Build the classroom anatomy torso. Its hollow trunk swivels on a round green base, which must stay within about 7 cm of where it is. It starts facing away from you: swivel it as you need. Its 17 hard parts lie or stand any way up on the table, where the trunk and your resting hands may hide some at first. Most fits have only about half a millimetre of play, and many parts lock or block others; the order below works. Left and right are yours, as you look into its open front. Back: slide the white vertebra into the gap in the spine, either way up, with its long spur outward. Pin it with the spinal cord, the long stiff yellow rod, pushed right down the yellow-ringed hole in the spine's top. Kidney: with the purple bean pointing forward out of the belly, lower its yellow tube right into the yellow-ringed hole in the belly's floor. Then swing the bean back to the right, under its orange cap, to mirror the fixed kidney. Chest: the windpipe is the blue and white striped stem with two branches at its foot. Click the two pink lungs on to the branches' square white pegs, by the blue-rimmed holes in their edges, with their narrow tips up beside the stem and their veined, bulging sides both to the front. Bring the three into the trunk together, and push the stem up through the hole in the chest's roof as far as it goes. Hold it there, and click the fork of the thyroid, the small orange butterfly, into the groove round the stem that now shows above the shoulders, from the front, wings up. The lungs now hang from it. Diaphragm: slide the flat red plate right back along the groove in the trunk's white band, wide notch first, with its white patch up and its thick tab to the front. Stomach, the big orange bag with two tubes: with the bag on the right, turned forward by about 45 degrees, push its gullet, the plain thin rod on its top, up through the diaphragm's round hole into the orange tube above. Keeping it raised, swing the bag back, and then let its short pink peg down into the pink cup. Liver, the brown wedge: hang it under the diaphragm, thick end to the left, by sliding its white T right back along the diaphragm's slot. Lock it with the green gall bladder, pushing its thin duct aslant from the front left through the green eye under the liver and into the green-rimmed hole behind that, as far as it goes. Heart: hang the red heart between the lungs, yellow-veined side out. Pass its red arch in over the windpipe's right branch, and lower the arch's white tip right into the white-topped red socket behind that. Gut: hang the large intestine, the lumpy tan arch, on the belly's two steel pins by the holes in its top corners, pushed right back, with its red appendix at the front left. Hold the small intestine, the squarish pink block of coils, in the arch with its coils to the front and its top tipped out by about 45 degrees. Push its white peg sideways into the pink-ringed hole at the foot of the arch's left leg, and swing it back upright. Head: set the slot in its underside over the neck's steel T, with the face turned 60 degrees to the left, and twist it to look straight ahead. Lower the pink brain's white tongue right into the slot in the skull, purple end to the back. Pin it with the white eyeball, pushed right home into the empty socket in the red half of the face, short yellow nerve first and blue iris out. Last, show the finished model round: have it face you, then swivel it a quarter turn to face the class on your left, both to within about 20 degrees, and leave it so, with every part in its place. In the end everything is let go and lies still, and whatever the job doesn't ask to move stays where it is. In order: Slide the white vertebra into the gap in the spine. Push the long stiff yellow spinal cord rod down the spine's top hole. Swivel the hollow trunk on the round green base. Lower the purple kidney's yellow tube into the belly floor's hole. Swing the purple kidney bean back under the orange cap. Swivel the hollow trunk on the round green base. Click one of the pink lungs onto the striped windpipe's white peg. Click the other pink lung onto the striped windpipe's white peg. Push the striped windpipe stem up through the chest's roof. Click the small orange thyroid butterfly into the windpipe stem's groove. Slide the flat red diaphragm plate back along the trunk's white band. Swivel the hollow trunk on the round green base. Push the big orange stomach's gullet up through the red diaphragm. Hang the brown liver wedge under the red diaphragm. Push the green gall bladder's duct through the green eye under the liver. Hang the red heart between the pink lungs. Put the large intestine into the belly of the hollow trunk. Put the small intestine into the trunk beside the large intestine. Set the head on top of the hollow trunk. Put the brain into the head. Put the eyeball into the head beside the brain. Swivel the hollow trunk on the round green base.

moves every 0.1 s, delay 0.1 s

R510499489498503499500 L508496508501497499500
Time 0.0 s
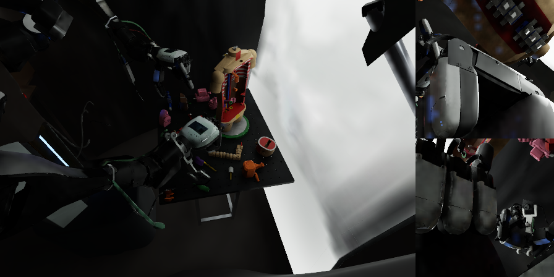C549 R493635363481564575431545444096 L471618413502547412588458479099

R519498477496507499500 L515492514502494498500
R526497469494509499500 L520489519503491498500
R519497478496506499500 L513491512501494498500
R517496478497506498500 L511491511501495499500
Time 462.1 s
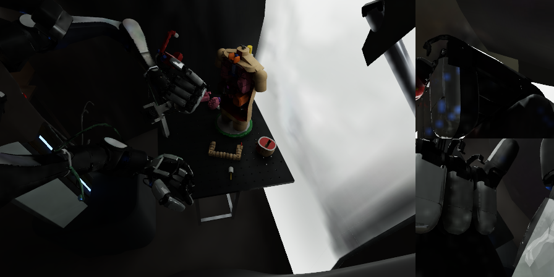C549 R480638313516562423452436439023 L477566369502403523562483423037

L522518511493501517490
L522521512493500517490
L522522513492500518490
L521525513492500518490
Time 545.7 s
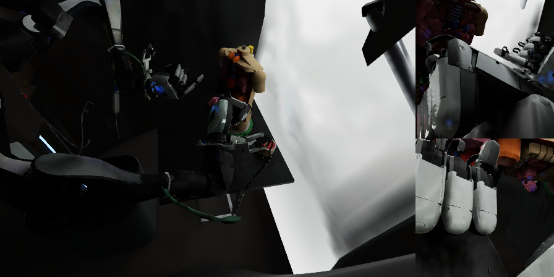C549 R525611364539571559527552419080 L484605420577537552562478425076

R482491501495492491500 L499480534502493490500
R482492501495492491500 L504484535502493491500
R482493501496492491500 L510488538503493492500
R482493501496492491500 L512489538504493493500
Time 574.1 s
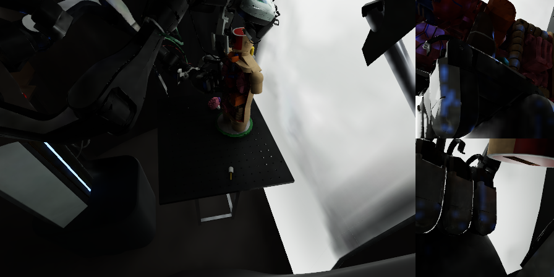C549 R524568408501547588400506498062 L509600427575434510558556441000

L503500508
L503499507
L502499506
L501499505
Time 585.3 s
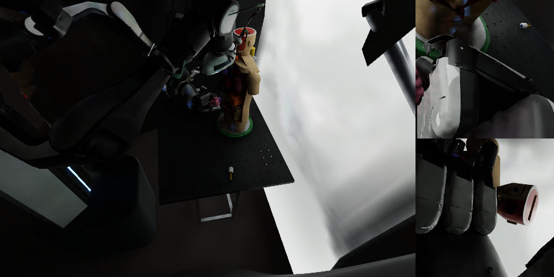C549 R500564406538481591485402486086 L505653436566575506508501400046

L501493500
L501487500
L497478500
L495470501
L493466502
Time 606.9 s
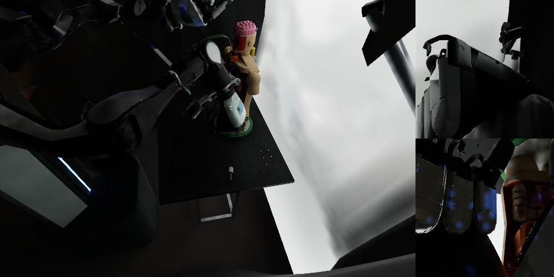C549 R503629379490574566426450545035 L509549428588517545548482414076

R506518482485491495500 L491514505508488493500
R506516484484490496500 L492515505510488493500
R507515484484490496500 L493518503509488494500
R507514485485490496500 L494520503511488494500
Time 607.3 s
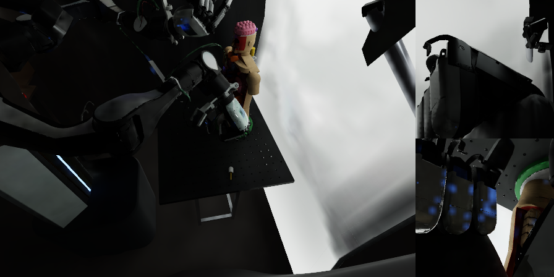C549 R505635371487588547417465543035 L506553432579500562561487422076

R507513485485490496500 L495522502511488495500
R507512485485490496500 L496525502512489496500
R508511486485490496500 L497527502512488497500
R507510488485490496500 L496528502512488497500
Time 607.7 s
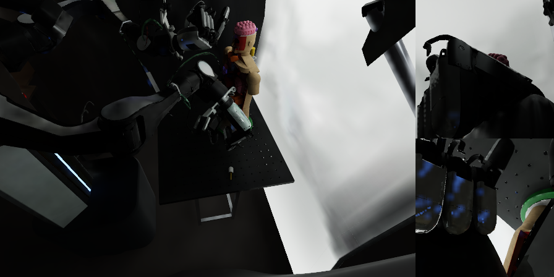C549 R508639364488596525410479538035 L503561433566482573573495432076

R507509490486491497500 L496527500510490498500
R504507494491493498500 L498521499507494499500
R505506495490492497500 L500510498503498499500
R507506492487491497500 L500503498
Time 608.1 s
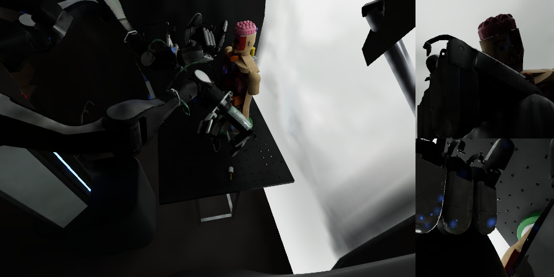C549 R511642360490599507405489530035 L502570434557471577581501441076

R504506496491494498500
R503506498492494498500
R505504496491493498500
R506505497491493498500
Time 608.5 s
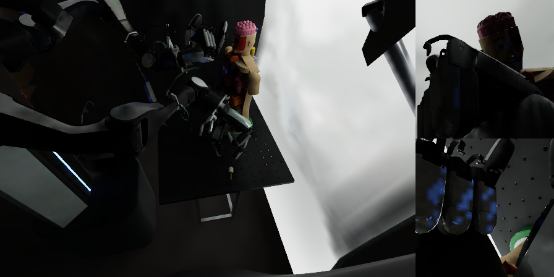C549 R513644358494600492402496522035 L502570434556470577581501441076

R503505498495496499500
R503505499495495499500
R505504499492493498500
R505506499491492498500
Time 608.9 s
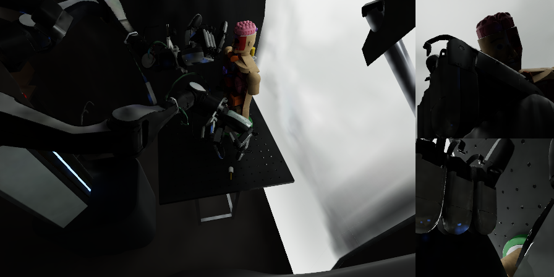C549 R515645357497598483401499514035 L502570434556470577581501441076

R502506500494495499500
R501504500497498500500
hold
hold
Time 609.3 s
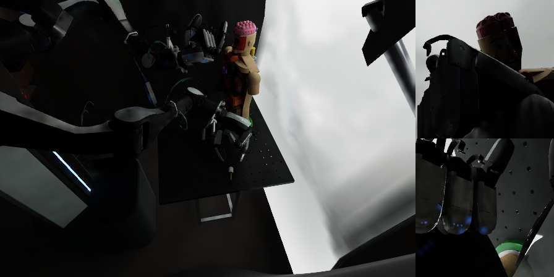C549 R516646357499597476400501509035 L502570434556470577581500441076

hold
hold
R499514495
R498527489499501501500
R496525489
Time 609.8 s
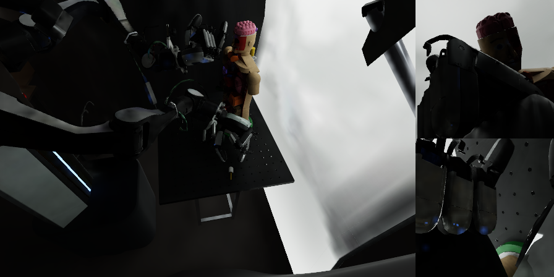C549 R516649356500597475400502508035 L502570434556470577581500441076

R498519493
R500516498
R500512500501500500486
R499508500500500501486
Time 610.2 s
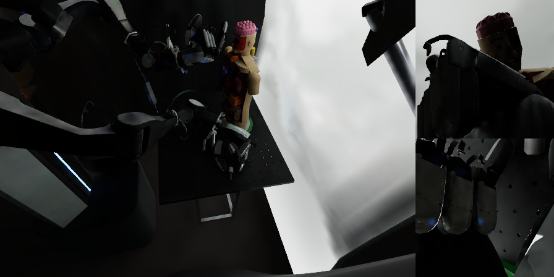C549 R516656353499597474400501509033 L502570434556470577581500441076

R499505500501500500470
R499504499501500500477
R499503498500500501490
R500502499500500501490
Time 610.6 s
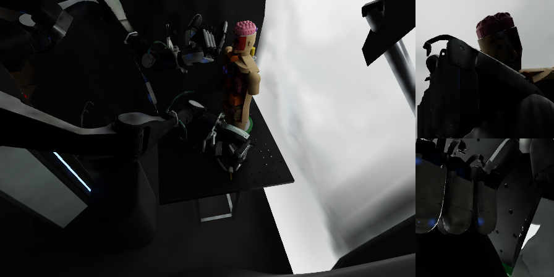C549 R516657353499597475400501509013 L502570434556470577581500441076

R499502499500500501490
R499496499
R500489499
R500471502
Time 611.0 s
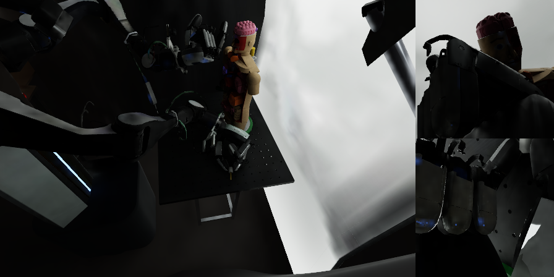C549 R515657354498597475400500509013 L502570434556470577581501441076

R502455503
R504464503
R503484500
R500498498
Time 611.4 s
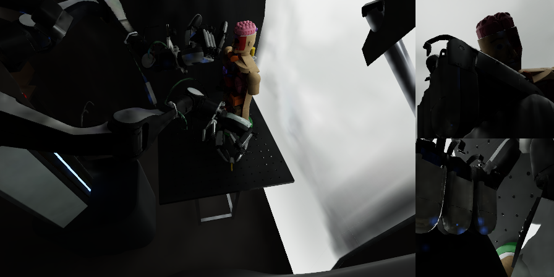C549 R516646355498597475400500509013 L502570434556470577581501441076

hold
R500497499
R500497500
R501498500
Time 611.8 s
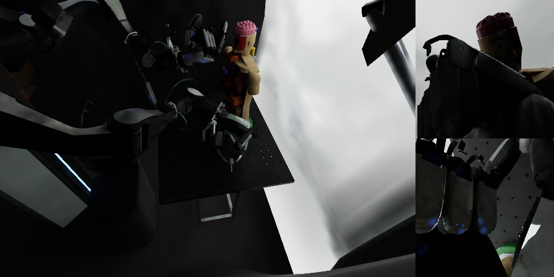C549 R515646355497597475400500509013 L502570434556470577581501441076

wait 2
R502506489503494501490
R505512478507487503490
R506508473508484503490
R506501473509485503490
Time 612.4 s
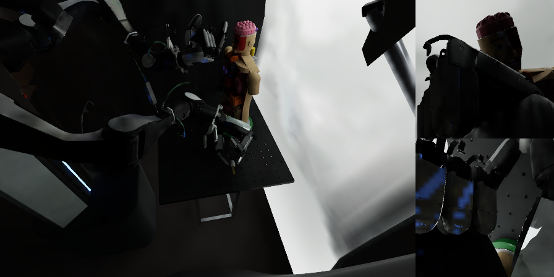C549 R516648354498598480400498499013 L502570434556470577581501441076

R506492484510485503490
R505487492511484503490
R502484498511484502490
R500483501511484502490
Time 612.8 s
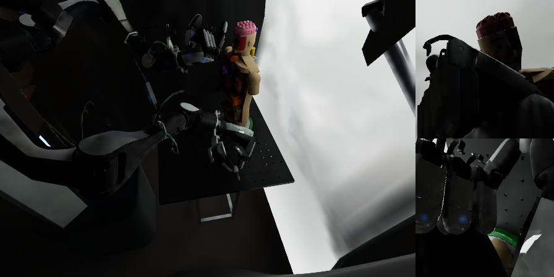C549 R518647348496600494404495474012 L502570434556470577581501441076

R498481503511485502490
R496479506511485501490
R494477508511484501490
R492477510511484501490
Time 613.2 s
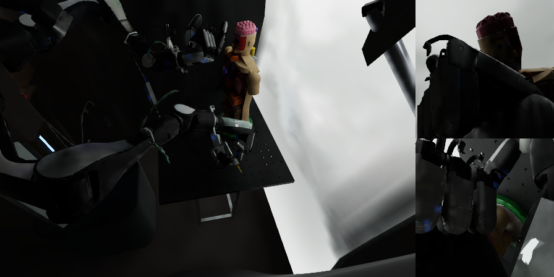C549 R517640351493599508412498453012 L502570434556470577581501441076

R490476511511484501490
R489475511510484500490
R487475513510484499490
R487474514510484499490
